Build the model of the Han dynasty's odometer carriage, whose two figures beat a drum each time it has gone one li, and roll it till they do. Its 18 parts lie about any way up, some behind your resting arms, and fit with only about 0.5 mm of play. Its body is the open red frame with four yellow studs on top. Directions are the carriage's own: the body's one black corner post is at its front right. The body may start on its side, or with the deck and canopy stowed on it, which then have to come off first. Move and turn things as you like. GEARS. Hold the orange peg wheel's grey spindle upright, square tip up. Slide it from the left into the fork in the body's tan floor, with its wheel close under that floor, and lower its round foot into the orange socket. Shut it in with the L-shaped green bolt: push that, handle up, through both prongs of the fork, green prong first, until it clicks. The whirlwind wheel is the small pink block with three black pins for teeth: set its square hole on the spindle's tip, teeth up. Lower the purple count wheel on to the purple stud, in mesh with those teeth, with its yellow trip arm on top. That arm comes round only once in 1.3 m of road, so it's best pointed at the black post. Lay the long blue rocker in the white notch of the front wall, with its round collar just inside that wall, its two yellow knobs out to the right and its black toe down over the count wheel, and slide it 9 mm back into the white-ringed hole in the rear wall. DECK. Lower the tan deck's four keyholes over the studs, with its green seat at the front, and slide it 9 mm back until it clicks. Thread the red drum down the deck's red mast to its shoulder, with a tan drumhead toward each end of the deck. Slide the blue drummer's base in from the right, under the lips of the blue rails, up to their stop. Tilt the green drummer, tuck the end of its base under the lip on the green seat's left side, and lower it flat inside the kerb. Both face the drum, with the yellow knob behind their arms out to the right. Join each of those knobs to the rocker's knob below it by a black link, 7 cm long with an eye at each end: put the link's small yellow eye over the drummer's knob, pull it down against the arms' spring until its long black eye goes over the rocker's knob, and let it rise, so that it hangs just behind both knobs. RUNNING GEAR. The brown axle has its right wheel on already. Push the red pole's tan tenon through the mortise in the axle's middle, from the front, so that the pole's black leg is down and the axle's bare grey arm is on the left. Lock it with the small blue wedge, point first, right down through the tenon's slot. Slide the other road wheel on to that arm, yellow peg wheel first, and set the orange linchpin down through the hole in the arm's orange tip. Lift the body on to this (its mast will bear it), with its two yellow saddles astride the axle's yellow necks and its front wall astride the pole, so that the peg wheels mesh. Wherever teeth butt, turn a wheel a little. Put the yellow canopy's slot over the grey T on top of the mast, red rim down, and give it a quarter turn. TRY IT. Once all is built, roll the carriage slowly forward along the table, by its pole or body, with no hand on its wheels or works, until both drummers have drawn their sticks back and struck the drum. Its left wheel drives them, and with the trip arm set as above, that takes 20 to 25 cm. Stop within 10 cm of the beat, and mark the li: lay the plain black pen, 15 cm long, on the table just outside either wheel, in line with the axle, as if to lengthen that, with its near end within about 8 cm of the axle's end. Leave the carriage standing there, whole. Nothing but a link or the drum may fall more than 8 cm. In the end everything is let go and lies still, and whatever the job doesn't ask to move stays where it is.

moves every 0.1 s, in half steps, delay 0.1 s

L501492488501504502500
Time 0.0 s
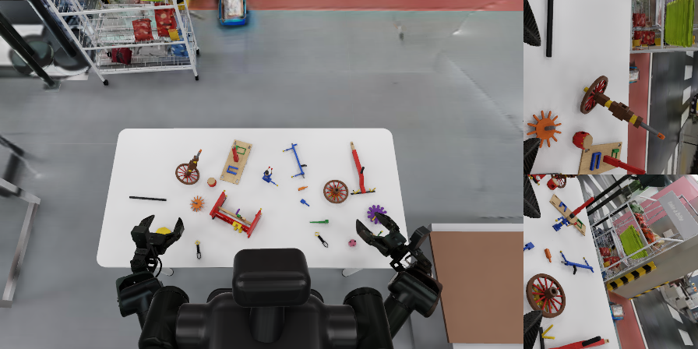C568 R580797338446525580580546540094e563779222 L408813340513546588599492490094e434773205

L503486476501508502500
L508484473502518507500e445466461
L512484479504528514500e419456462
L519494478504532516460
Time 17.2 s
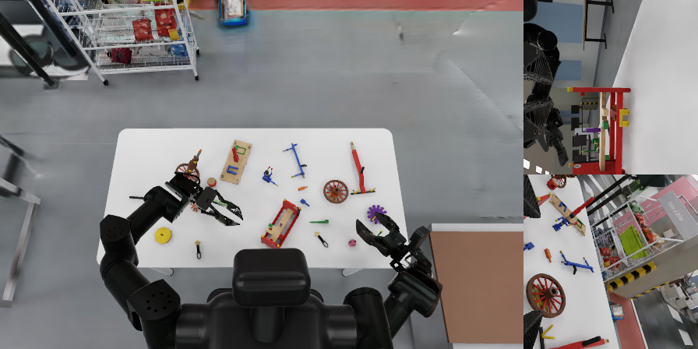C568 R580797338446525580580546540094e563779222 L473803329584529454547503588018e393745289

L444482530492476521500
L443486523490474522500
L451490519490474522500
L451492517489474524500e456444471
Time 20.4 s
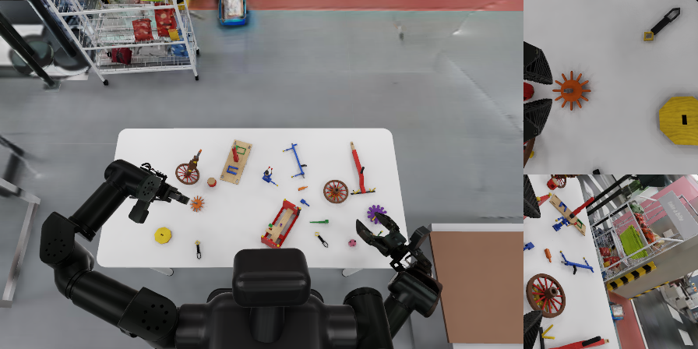C568 R580797338446525580580546540094e563779222 L422814352532594509417523551018e377719282

hold
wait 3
L506518500
L510534501
L513542499
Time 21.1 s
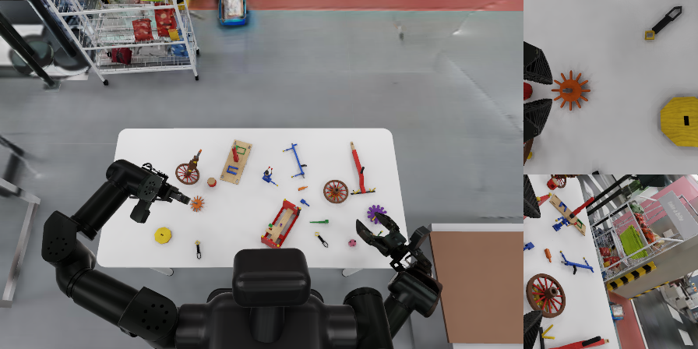C568 R580797338446525580580546540094e563779222 L423816352532595508417523551018e377720283

L510538501
L510534501
L504520501
L502516501
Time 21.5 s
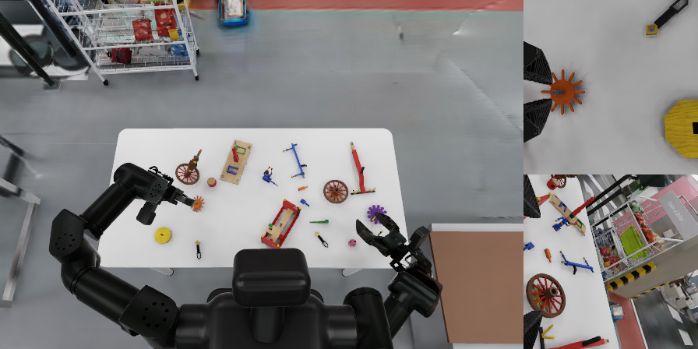C568 R580797338446525580580546540094e563779222 L425823352532595508417523551018e379723285

L505516504
L506518502
L504516501
L502510501
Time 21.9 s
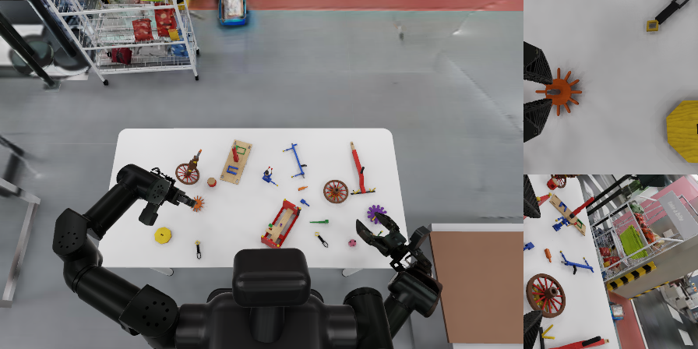C568 R580797338446525580580546540094e563779222 L426826353531595508417523551018e380724286

L504510501
L503514503
L504512501
L500506500500500500482
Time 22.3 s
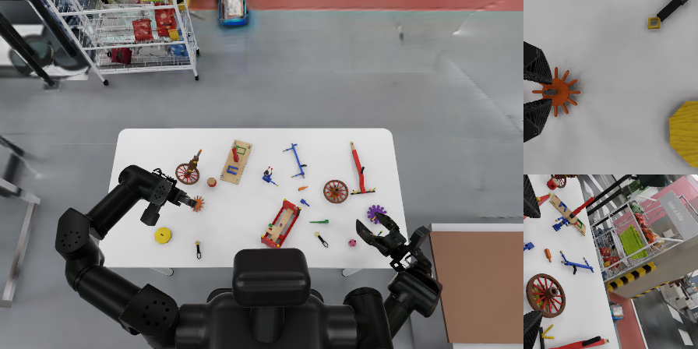C568 R580797338446525580580546540094e563779222 L426828353532595508417523551018e381725286

L499500502501500498482
L501500502501500498489
hold
hold
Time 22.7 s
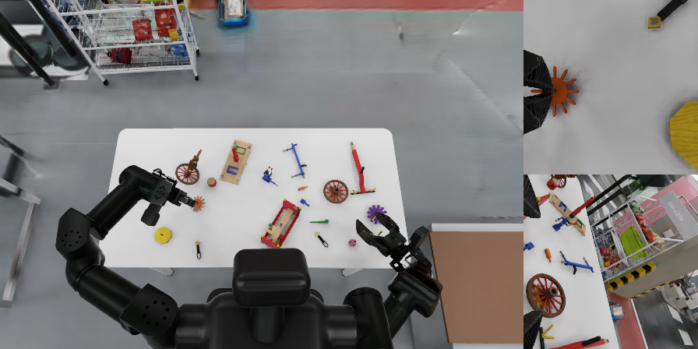C568 R580797338446525580580546540094e563779221 L427829353532594508417524551005e381725286

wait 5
R507496483501496498500 L500496500
R511494468502494494500 L500490500
R500502463504486487500 L500480500
R480508467506478481500e553468447 L499472502
R459520478504474478460e562464449 L508454500499498502497
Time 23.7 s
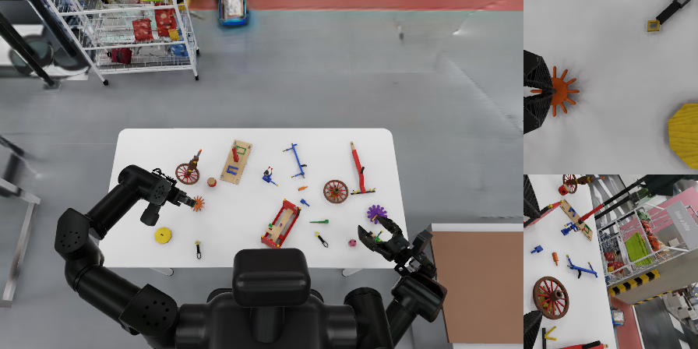C568 R580796333441526577579539547094e566777217 L427827353532594508417524551005e380724286

R442530483502470478460 L515442498499496504496
R440528493504474480460 L538442496500496506496
R444524499503478482460e540482491 L553454490499494510496
R450522500504480487463e546478492 L564460487498496508496
